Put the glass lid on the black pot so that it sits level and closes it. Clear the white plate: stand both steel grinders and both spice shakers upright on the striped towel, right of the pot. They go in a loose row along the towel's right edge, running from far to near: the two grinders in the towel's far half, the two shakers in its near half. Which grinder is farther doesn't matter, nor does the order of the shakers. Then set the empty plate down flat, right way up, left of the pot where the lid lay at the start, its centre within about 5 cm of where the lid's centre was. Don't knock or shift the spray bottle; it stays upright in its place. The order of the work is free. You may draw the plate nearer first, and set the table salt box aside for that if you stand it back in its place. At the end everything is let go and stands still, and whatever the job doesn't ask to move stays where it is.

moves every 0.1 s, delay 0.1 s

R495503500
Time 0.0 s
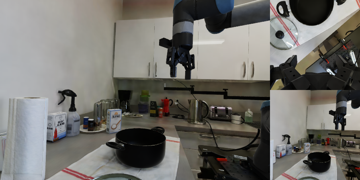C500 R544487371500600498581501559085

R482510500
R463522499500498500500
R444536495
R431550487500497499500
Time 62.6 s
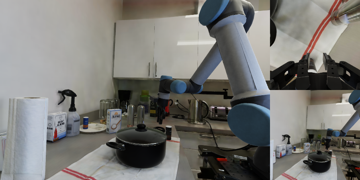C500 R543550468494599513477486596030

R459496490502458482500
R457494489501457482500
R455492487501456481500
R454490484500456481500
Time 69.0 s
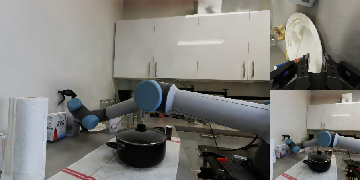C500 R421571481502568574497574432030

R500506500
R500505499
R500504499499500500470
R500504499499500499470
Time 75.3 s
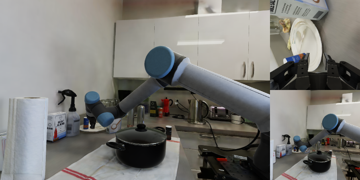C500 R433561472483569571516573433030

hold
R497502500500502500500
R489508502499506500500
R480516503499512500500
R475523502499517500500
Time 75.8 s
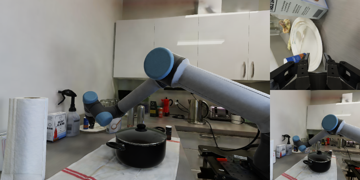C500 R430562473486569571513573432030

R476523498500518500500
R481520496501516500500
R488515496501510499500
R495511498501505499500
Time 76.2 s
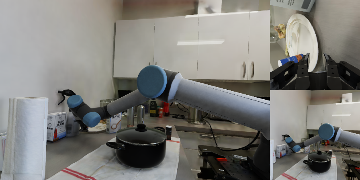C500 R422567472501569573499573431030

R499507499
R501506500
R501506500
R500506500
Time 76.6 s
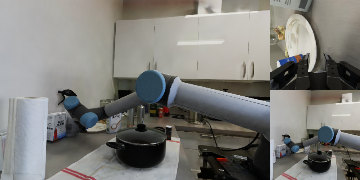C500 R422568472503568573497573432030

R500506500
R500504500
R501502500
hold
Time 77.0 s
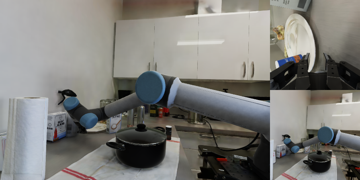C500 R422569472503568573497573432030

hold
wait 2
R500503505
R500506511
R500508514
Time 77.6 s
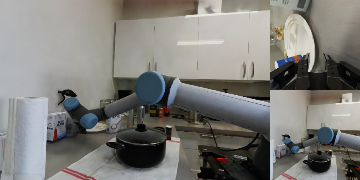C500 R422570473503568573497573432030

R500505515
R500502514
R501501515
R501501515
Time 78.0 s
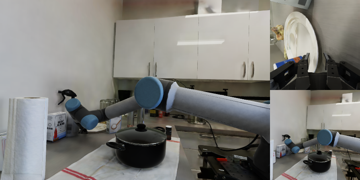C500 R421572477503568573497573432030

R502501515
R501501515
R501502510
R501503506
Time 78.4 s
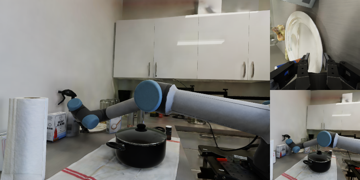C500 R422572482503568573497573432030

R501503503
R501503503
R501502503
R501502502
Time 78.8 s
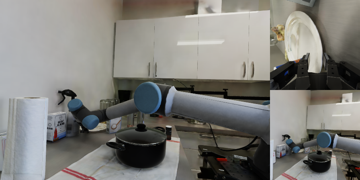C500 R422572483503568573497573432030

R501501502500500500470
R501501501500500500470
R501500501500500500472
R500499501500500500487
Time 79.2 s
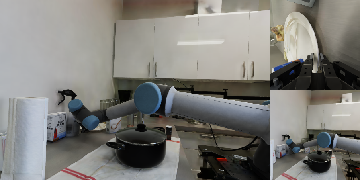C500 R422573483503568573498573432012

R500499501500500500488
R500499500500500500488
hold
hold
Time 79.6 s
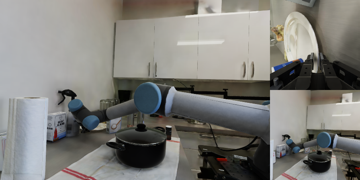C500 R422573483503568573498573432012

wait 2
R504497498500497501490
R508496496500494501490
R511496496500491500490
R510497498500491500490
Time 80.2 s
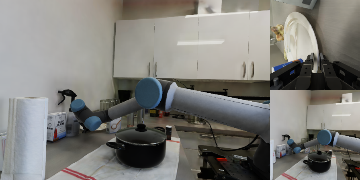C500 R424573483499568573500573432012

R510498500500491500490
R510498500500491500490
R511497501500491500490
R511497501500491500490
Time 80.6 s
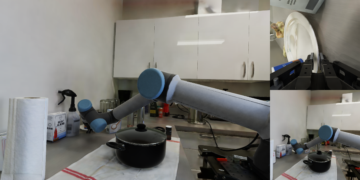C500 R428573482491568573508573432012

R511498501500491500490
R510498501500491500490
R506498500500494500490
R502498500
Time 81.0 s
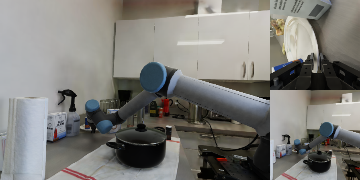C500 R432573483484568571516573433011

R499498500500500500518
R500498500500500500518
R500498500500500500518
R500498500500500500509
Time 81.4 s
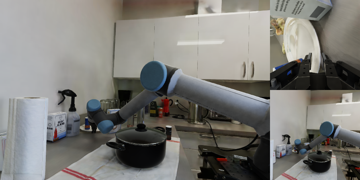C500 R432572483483569571517573434025

hold
hold
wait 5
R501499494
R502498489
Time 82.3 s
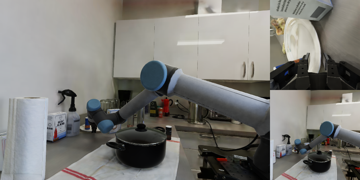C500 R432572483483569571516573433030

R503497485
R503498486
R502499489
R502495492500500500532
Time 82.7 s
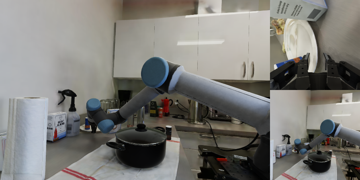C500 R433571478483568571516573433030

R501489493500500500532
R502486493500500500530
R502486492500500500518
R502487492500500500506
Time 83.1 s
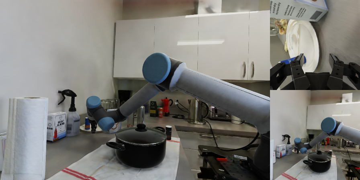C500 R433567477483568571516573434059

R502486492
R501490494
R501495496
R500501497
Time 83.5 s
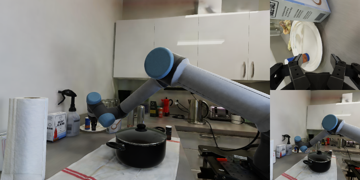C500 R434562475482568571515573434062

R500502497
R500502497
R501503498
R501503498
R500502498
hold
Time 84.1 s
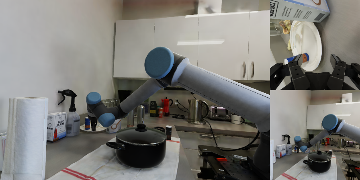C500 R434562474483568571516573434062

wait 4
R500501501500501502500
R500501501499503504500
R499501502498506507500
R499502502497508509500
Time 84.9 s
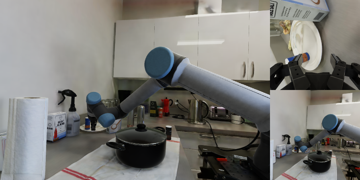C500 R434562474482568571512573433062

R498501504497510512500
R498502504496511514500
R498502505496513516500
R498502505495515517500
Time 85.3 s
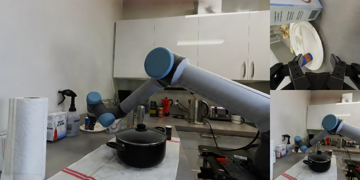C500 R433561475480568571492571430062

R498502506495516519500
R498502507494517520500
R497502507494517522500
R497502507493518522500
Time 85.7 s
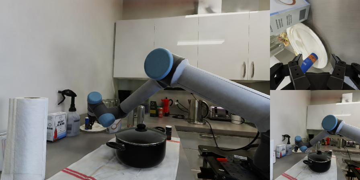C500 R431561476478567571462561430062

R497502507493519523500
R497502507492519523500
R497502507492520524500
R497502507492520524500
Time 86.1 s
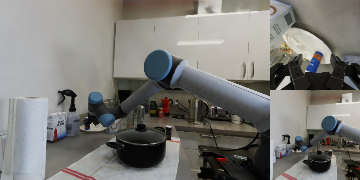C500 R430560478475567570432540438062

R497502507492520525500
R497502507492519524500
R497502507491519524500
R497502507491519523500
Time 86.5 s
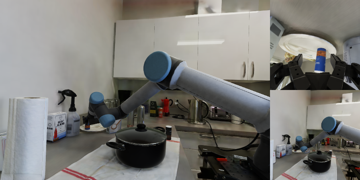C500 R429560479472565570411510456062

R497502507491518523500
R497501507492517522500
R497502507492516521500
R498502506492516520500
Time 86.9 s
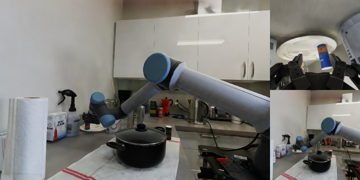C500 R427559481469564570405479477062

R498502506492515518500
R499501505493513517500
R498502506494511515500
R499503505494510513500
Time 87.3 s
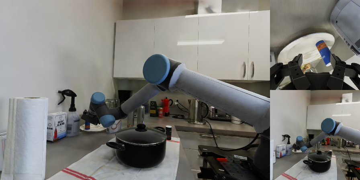C500 R426558482467563570410457497062

R499503505494509511500
R500503504495507509500
R500502503497505506500
R501503503498503504500
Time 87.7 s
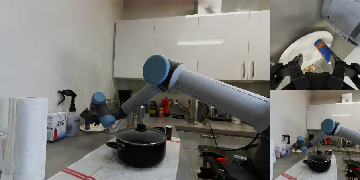C500 R425558483465563569417445509062

R501503502
R501503502
R501503501
R501503501
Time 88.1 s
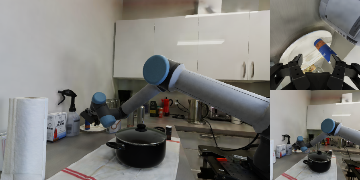C500 R425558484465563569419443511062

R501502501
R500502501
hold
hold
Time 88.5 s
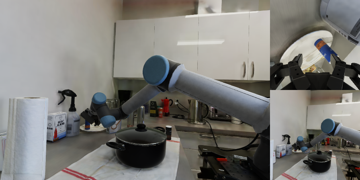C500 R426559484465563569419443511062

hold
R500500501500502502500
R500500501498504504500
R499499502497506507500
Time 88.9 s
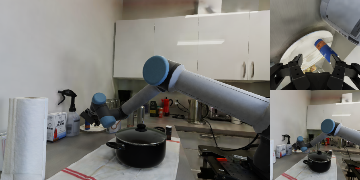C500 R426559484465563570419442512062

R498498501496507509500
R498497502495508512500
R498497503494510514500
R497498504493512515500
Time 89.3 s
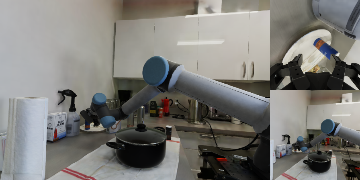C500 R425559485464563569428434523062

R497497504493513517500
R497497504491514518500
R497497504491514520500
R497498504490515521500
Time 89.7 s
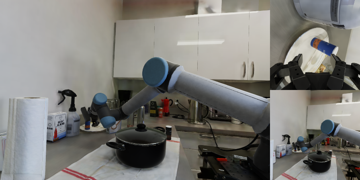C500 R424558486462561569449424540062

R497497505490516522500
R497497505488517523500
R496496505488517523500
R496497505488517524500
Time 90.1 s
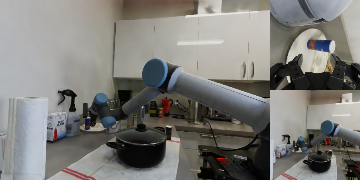C500 R423557487460560569481421558062

R496497505488517524500
R497497505487517524500
R497496505487516523500
R497496505487516523500
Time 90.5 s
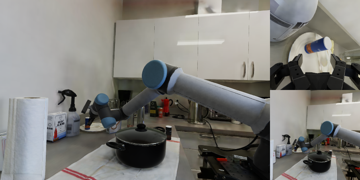C500 R422556489457558569518431570062

R497496505487516523500
R497497505487516523500
R497497505488515522500
R497497504488514521500
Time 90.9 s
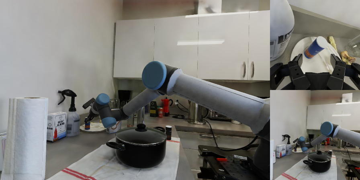C500 R421555491454557568549452573062

R497496504489513519500
R498496504489512518500
R498497504491510516500
R498498503491509515500
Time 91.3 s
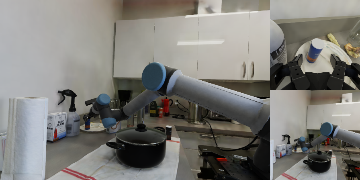C500 R420554492452555568569476568062

R498498503492508513500
R499498503493507511500
R499498502495506509500
R499498501496504506500
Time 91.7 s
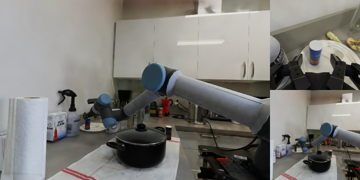C500 R420554493450554568578495562062

R499498501498503504500
hold
R499498500
hold
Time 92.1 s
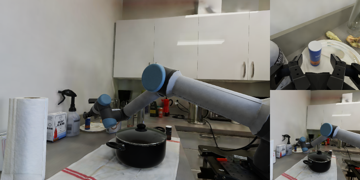C500 R420554493450553568580500560062

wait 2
R496503503
R493507506500499500500
R491510509
R492512509500498500500
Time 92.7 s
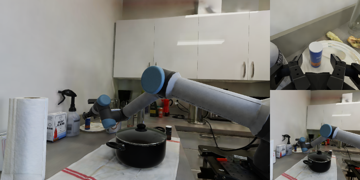C500 R418555494449553568580500560062

R495509507
R495508508
R495508509
R494509511
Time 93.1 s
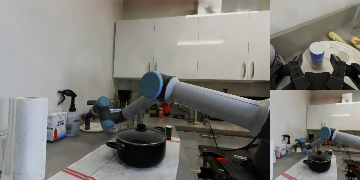C500 R415558497448553567579500561062

R495509510
R495508509
R495508509
R496508508
